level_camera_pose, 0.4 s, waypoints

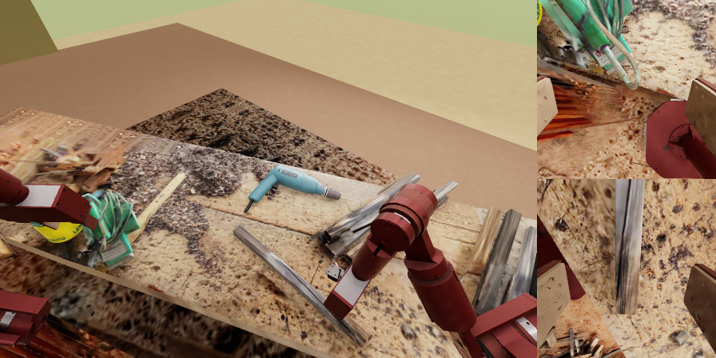R 171 601 219, -4 100 4, 68 0 73, 61. L -417 459 319, 0 96 28, 100 0 -1, 74. Base. Camera 728, 0 71 70, 100 -1 0
R543650305496600504568500573061 L396615330500596528600500499074 B500500500

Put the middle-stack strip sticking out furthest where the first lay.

done
